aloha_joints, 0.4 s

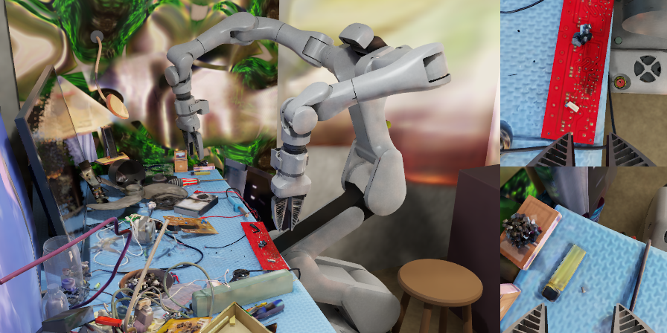R joints 49 -44 -143 -75 -86 76 -23, 450 -419 104, -18 -9 -98, -37 93 -2, 54. L joints -88 76 173 -118 -27 26 -62, 395 339 131, 1 -17 -98, -100 -4 0, 27. Camera 965 1626 817, -32 -88 -34, -94 34 0
[-1.534, 1.328, 3.012, -2.056, -0.473, 0.461, -1.089, 0.23, 0.851, -0.761, -2.504, -1.315, -1.496, 1.332, -0.407, 0.45]

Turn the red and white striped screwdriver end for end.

[-1.534, 1.328, 3.012, -2.056, -0.473, 0.461, -1.089, 0.23, 0.875, -0.724, -2.597, -1.244, -0.850, 1.227, 0.095, 0.47]
